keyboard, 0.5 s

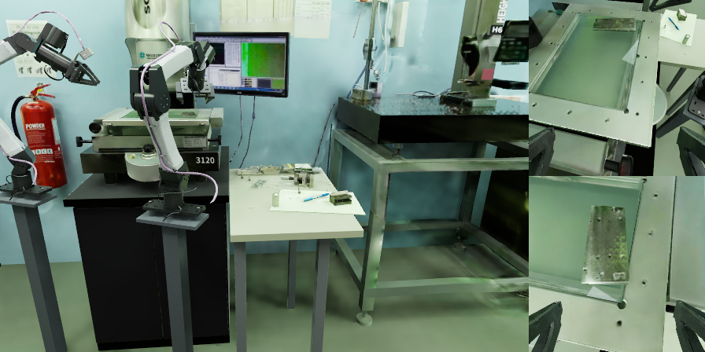R -263 171 1395, -21 71 67, 96 2 28, 83. L -620 103 1375, 79 55 25, 30 0 -95, 90. Camera 515, 0 32 95, 100 -1 0

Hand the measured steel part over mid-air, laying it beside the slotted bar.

R> a12 f7 w6 q1
